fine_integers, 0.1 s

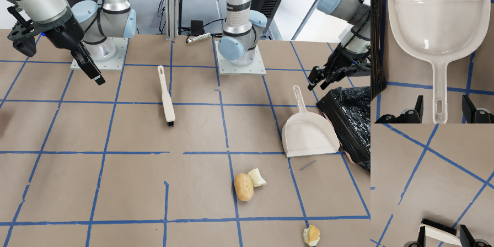R 439 -198 300, 5 22 -97, -86 -48 -16, 45. L 348 567 178, 6 0 -100, 10 -99 0, 52. Camera 818 18 705, -49 6 -87, 2 100 6
43923,-19761,30030,-25297,14570,967,4498,34842,56652,17816,31350,1587,1018,5241

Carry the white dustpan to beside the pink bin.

done
